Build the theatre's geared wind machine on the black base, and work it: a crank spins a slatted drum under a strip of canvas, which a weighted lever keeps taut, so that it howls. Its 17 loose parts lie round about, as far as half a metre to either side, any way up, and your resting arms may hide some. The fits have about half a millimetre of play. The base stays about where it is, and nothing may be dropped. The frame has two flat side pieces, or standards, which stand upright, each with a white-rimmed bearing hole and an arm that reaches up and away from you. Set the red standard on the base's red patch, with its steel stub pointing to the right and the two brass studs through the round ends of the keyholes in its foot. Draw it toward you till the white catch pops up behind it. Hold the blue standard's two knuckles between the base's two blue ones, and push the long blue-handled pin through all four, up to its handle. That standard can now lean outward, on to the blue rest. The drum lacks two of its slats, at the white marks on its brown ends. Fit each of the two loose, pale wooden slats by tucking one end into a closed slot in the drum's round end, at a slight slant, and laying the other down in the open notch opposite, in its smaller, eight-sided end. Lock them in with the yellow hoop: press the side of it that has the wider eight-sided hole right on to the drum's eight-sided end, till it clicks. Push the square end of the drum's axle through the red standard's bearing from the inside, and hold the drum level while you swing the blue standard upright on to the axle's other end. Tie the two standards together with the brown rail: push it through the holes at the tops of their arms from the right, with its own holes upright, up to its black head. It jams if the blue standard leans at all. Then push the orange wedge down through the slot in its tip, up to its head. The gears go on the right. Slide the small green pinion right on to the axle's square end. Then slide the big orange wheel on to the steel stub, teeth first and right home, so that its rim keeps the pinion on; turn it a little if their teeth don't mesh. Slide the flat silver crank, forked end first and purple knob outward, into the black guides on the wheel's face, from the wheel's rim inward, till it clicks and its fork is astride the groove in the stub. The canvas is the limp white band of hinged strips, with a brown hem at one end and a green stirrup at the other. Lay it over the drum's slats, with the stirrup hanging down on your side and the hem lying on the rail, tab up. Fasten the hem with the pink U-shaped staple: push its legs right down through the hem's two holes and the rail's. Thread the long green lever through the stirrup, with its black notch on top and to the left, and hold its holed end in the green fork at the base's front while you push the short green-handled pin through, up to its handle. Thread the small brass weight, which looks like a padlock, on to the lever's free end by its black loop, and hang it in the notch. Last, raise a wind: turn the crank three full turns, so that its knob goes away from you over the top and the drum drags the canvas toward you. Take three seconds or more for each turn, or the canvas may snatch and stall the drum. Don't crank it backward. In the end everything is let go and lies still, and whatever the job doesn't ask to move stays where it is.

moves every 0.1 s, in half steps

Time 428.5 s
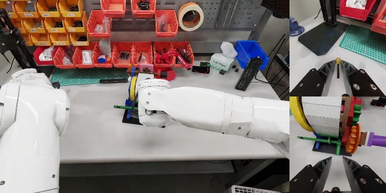C548 R506645349499587550600500502031e581570286 L378658399466571562585495552011e447568299

R469480469500480498506 L549502485513478471490
R484472481500472498500 L549504483511478471490
R502462498500468500500 L547504485511478473490
R511458505502466500500 L547504485513476471490
R517456510502466500500 L549504483511476471490
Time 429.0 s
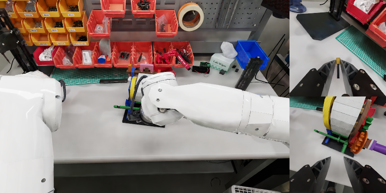C548 R503637345486587547595499530034e586568283 L389658396472571564567468566011e449559296

R515456509502464500500 L547504483509476471490
R517456510504466500500 L547502483511478471490
R517458510506466499500 L547502483511478469490
R521466510506466501500 L546506481509476469490e503478488
R525476512504468502500 L547504483509476469490e505480487
